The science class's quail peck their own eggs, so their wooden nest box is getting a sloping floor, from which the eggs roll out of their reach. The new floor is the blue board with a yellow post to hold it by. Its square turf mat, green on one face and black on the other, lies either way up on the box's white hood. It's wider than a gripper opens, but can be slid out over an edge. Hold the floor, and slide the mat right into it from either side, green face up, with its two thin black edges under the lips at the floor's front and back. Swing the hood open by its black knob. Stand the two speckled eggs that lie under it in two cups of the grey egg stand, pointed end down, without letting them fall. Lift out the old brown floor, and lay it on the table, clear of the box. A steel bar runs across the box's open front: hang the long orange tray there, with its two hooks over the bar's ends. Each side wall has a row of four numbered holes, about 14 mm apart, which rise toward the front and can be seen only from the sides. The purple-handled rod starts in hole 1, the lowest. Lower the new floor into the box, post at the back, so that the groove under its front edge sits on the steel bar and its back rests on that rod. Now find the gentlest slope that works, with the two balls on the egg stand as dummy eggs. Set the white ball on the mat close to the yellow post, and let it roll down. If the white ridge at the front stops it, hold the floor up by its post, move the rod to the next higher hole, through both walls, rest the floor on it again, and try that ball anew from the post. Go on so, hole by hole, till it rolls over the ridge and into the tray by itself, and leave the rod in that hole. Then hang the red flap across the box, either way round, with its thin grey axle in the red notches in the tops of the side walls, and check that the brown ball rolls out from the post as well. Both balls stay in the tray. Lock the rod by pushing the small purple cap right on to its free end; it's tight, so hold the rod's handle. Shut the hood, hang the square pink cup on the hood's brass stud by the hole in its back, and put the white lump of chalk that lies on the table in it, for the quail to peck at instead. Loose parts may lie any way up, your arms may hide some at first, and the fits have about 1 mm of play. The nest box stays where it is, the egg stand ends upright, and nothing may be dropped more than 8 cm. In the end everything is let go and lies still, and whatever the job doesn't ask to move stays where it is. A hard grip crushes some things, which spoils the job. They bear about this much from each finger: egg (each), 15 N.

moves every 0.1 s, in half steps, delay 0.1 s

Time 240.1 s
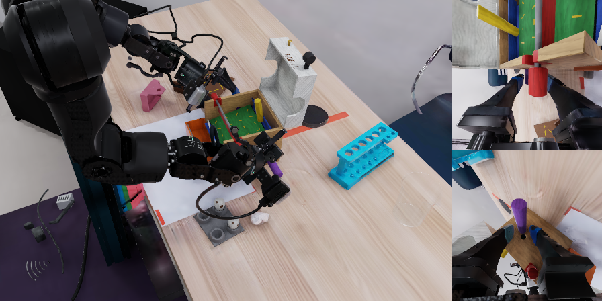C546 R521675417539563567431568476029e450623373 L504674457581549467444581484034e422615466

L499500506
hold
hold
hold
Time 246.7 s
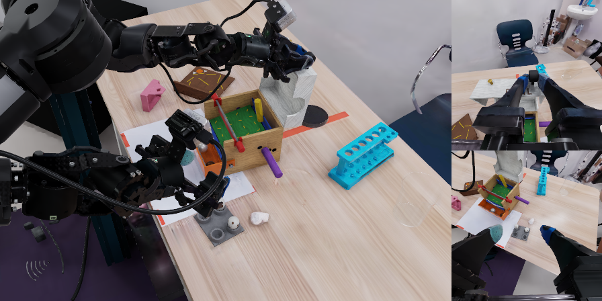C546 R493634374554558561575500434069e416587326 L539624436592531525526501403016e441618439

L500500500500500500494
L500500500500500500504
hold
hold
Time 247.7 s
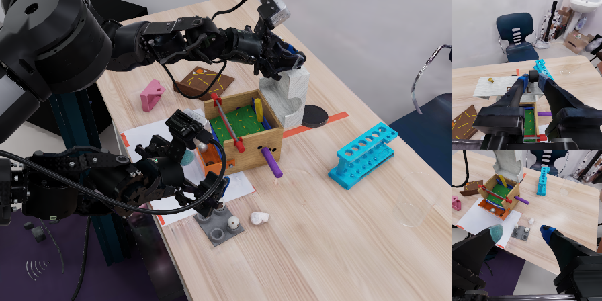C546 R493634374554558561575500434069e416587326 L533623434589539524526500404016e439619440

L434502476494500517500
L441504479493502514500e468514483
L442512477493502514500e463514476
L434520476493500519500
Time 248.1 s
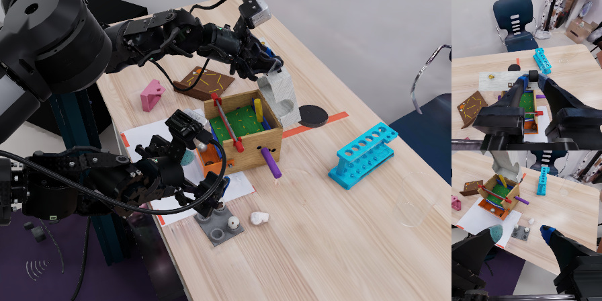C546 R493634374554558561575500434069e416587326 L522623430584549523526500403016e435621439

L442520477492500516500
L444530478492500516500
L438538478493500519500e449510467
L444538478493502519500e451508464
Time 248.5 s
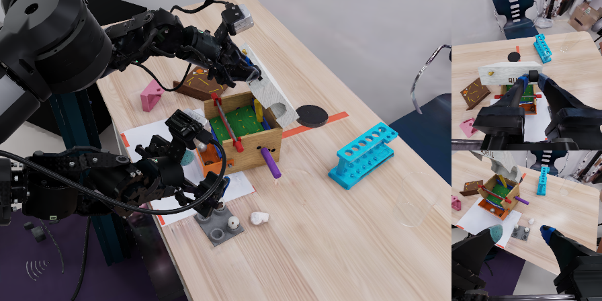C546 R493634374554558561575500434069e416587326 L511626426579558522526500404016e429623436

L445550476493502521500
L443558476492502523500
L448556480492500523500
L449570481492502527500e456500475
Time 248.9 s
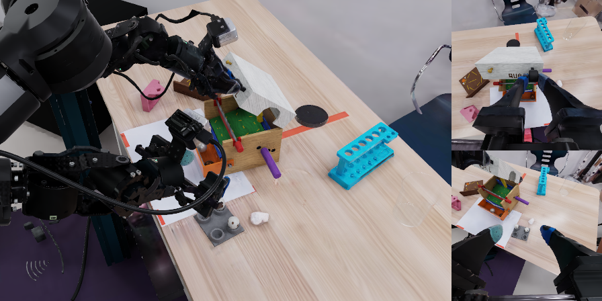C546 R493634374554558561575500434069e416587326 L502633423573565520527499404016e421624432

L451576482492502527500e455498473
L456572482493502523500
L467560487495502520500
L476552491497500516500
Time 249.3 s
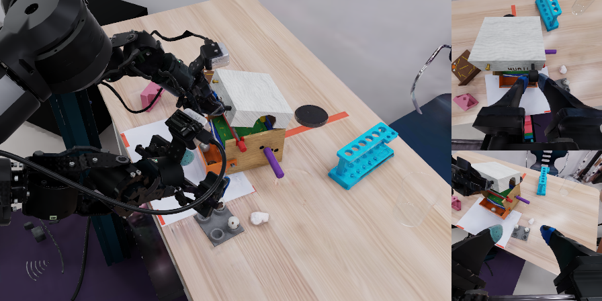C546 R493634374554558561575500434069e416587326 L495644421563576517527499404016e415624429

L480544491496502514500
L486536493498502510500
L489524495497502507500
L492520494497502505500
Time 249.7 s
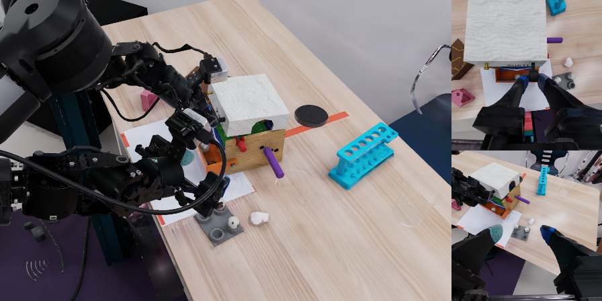C546 R493634374554558561575500434069e416587326 L492651420557580515527499404016e414624428

L494520495497502505500
L492522494499502506500
L494520495499502506500
L493520497497502505500
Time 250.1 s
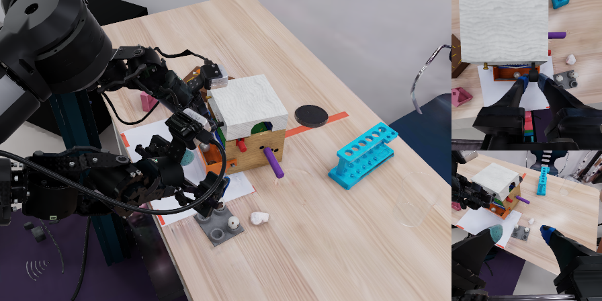C546 R493634374554558561575500434069e416587326 L492655420555582515527499404016e414624428

L493518497497502505500
L495512496
L494510495
L494512495498502504524
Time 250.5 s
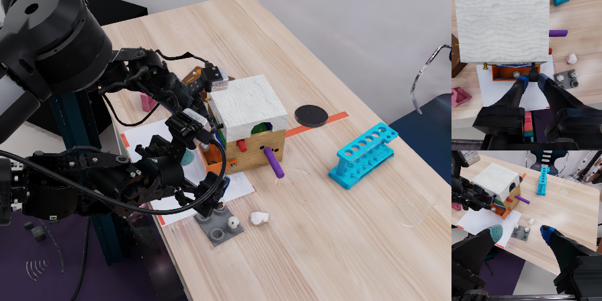C546 R493634374554558561575500434069e416587326 L492656420554583514527499404016e414624428

L494512495498502504524
L496506500501500503515
hold
hold
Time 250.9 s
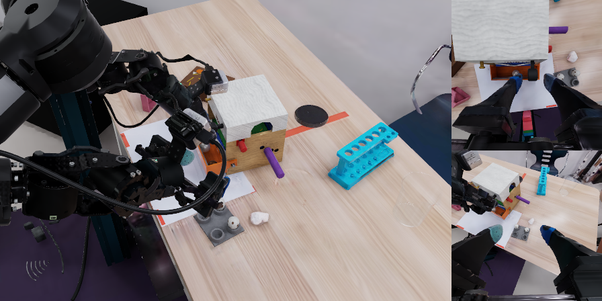C546 R493634374554558561575500434069e416587326 L491657419553584513526498404039e413624428

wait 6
L490464502499504502500
L482426505
L480438528496514498514
L474478547494524504514
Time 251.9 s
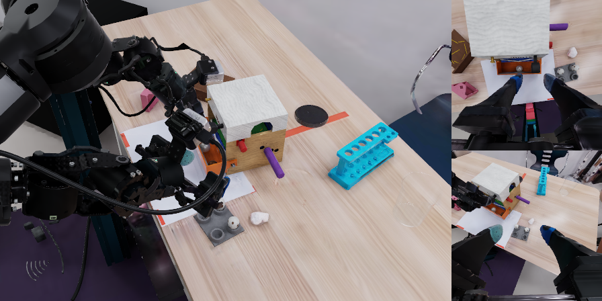C546 R493634374554558561575500434069e416587326 L487651419550586510523498403042e413624429

L475498559502518505508
L475498563504518506513
L469500563500524509512
L475500563505518504507
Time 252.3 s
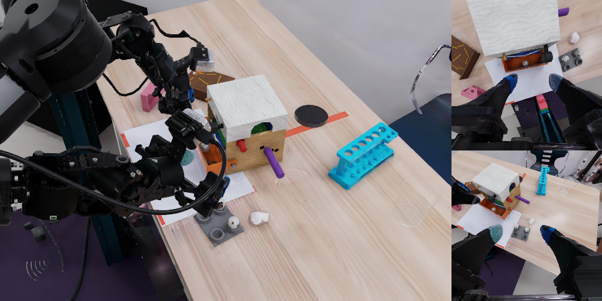C546 R493634374554558561575500434069e416587326 L481650428545589498507495400061e409624439

L473500562504518506513
L467502562500524509513
L473502562504518506507
L471504562504518506513e479470574
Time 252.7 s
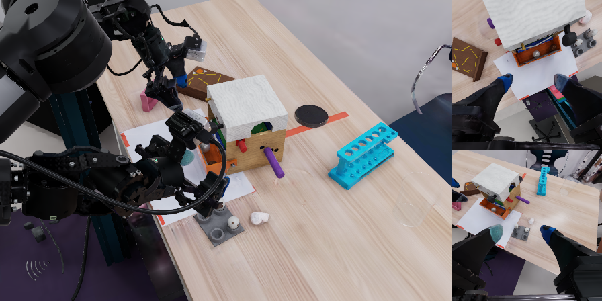C546 R493634374554558561575500434069e416587326 L475651438539592491492494401076e404621450

L467506562500524509512e476460584
L471506568507520510507
L472514569510514511500
L469522563509514513500
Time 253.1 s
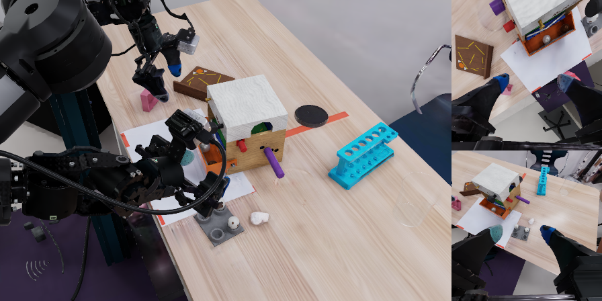C546 R493634374554558561575500434069e416587326 L469653448531594485478492403088e400615462

L467526562511510514500e488456554
L464530558510508516500e491456553
L461536564513510519500
L463536565512510517500
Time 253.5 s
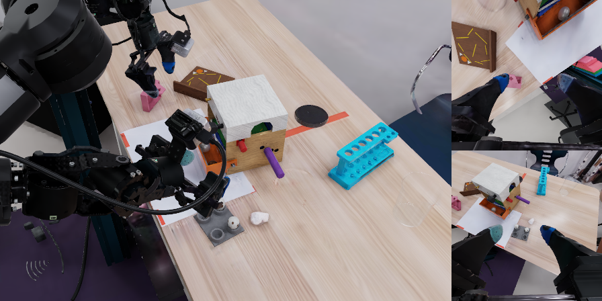C546 R493634374554558561575500434069e416587326 L462659458520597488470494405088e398609470

L467534557510510516500
L467532553509508518500e503476526
L473526543507506514500e507478523
L481518540507506508500
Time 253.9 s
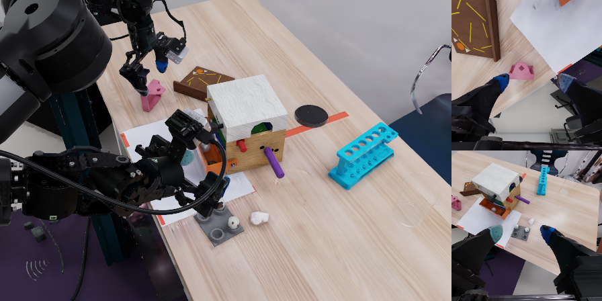C546 R493634374554558561575500434069e416587326 L455666468507600493465496406088e398605474

L492510527506504505500
L494514517503502504500
L499516513502502501500
L498516510501502503500
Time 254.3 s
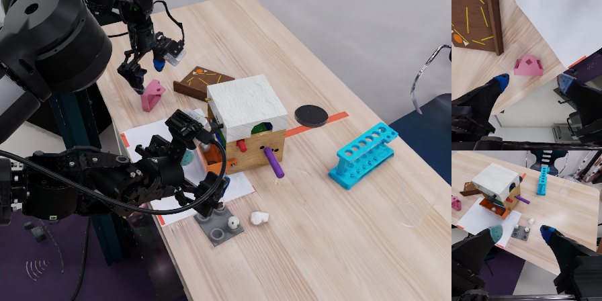C546 R493634374554558561575500434069e416587326 L452670473503600496463498407088e398604475

L498514504
L502512505502502501500
L502512505
L503512504e508496506
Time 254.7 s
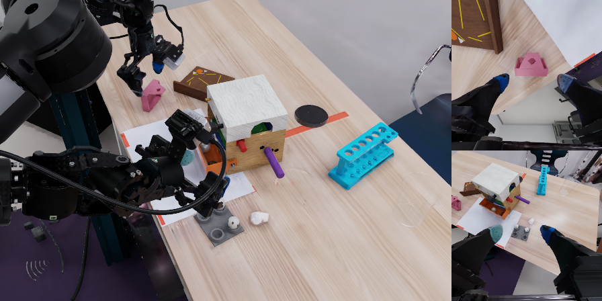C546 R493634374554558561575500434069e416587326 L451673475500600497462498408088e399604475

L503510504e506496507
L501504507
L505498504
L504498502
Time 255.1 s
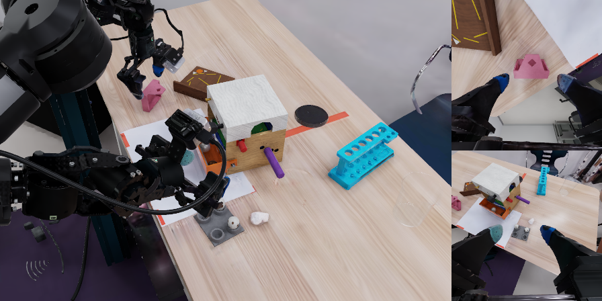C546 R493634374554558561575500434069e416587326 L451675475500600497461497408088e399604475

L504498502
L504498502
L504498502
hold
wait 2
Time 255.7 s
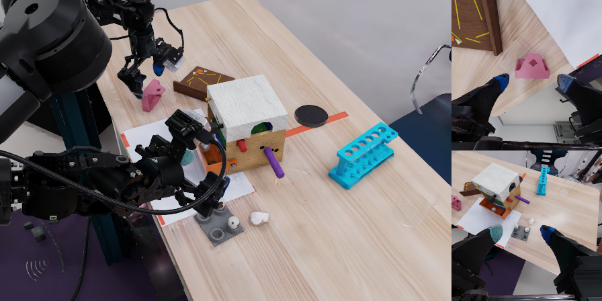C546 R493634374554558561575500434069e416587326 L451674475501600497461498408088e399604475

hold
L500512500
L499524502
L496528500
L497522496
L499516497499502502500
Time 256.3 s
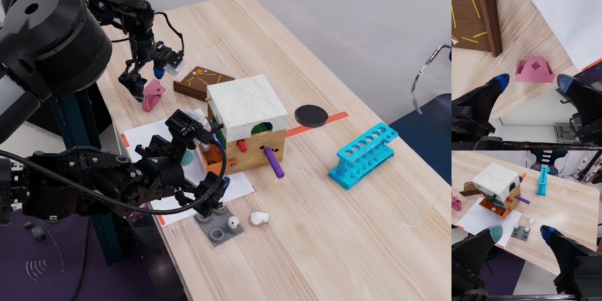C546 R493634374554558561575500434069e416587326 L451678476501600498461499408088e400605475

L499514497
L501516498
L501516498
L499516497
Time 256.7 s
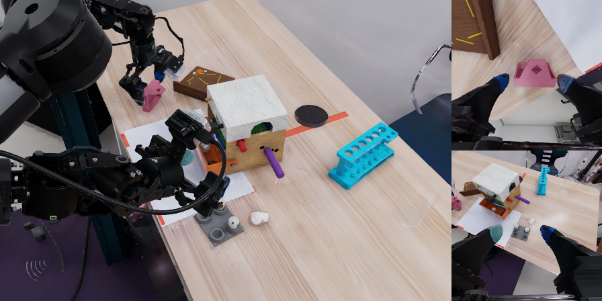C546 R493634374554558561575500434069e416587326 L451681476501600498461498408088e401606474

L500510496500500500460
L500504496499500502460
L500502496499500502460
L499502497500500500460
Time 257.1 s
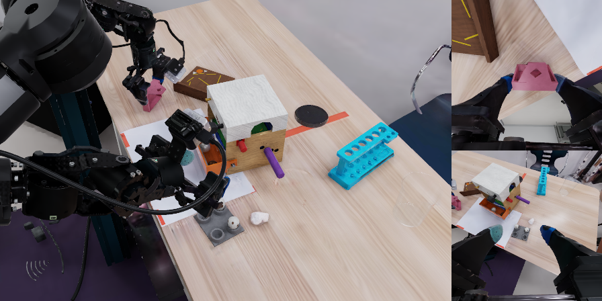C546 R493634374554558561575500434069e416587326 L451682476501600498460499408065e401607473

L498502499500500500460
L496502498499500502460
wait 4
R500500504500488491500 L503474493498502499490
R498498508501474483500 L508444484497506496490
